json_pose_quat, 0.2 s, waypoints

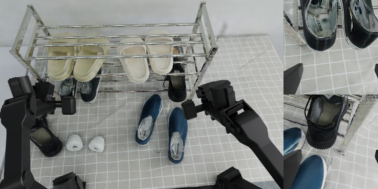R 296 -194 222, 70 13 -70, 27 -96 8, 86. L 308 345 192, 54 -14 -83, -10 -99 10, 86. Camera -20 37 864, 47 -2 -88, -4 -100 0
{"right": {"position": [0.296, -0.194, 0.222], "rotation": [0.014, -0.911, -0.141, -0.388], "gripper": 0.086}, "left": {"position": [0.308, 0.345, 0.192], "rotation": [0.062, 0.957, -0.034, 0.282], "gripper": 0.086}}

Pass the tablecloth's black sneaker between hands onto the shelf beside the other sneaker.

{"right": {"position": [0.296, -0.195, 0.222], "rotation": [0.013, -0.911, -0.141, -0.388]}, "left": {"position": [0.288, 0.403, 0.161], "rotation": [0.051, 0.981, 0.124, 0.142]}}
